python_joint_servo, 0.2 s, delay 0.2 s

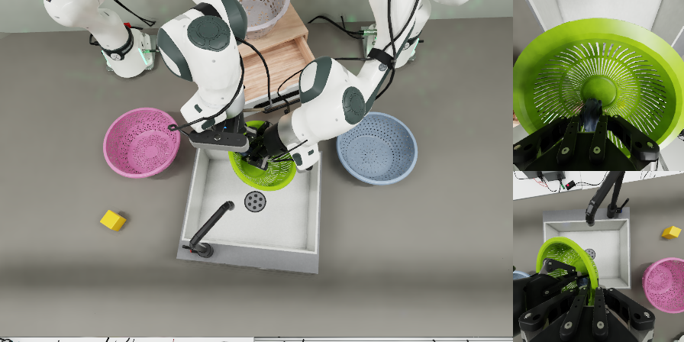R joints 57 22 -16 -88 1 116 50, 516 -60 301, 13 1 -99, -12 -99 -3, 11. L joints -36 25 -5 -99 -47 138 -86, 511 -27 251, -6 -63 -78, 98 -18 6, 31. Camera 843 23 1026, -34 -3 -94, 1 100 -4
right.servo_j([0.986, 0.386, -0.284, -1.545, 0.023, 2.019, 0.864])
right.gripper.move(0.011)
left.servo_j([-0.623, 0.441, -0.085, -1.722, -0.821, 2.407, -1.504])
left.gripper.move(0.031)

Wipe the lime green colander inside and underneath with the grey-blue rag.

right.servo_j([0.988, 0.390, -0.281, -1.549, 0.023, 2.025, 0.866])
right.gripper.move(0.000)
left.servo_j([-0.676, 0.472, -0.057, -1.741, -0.777, 2.675, -1.543])
left.gripper.move(0.000)
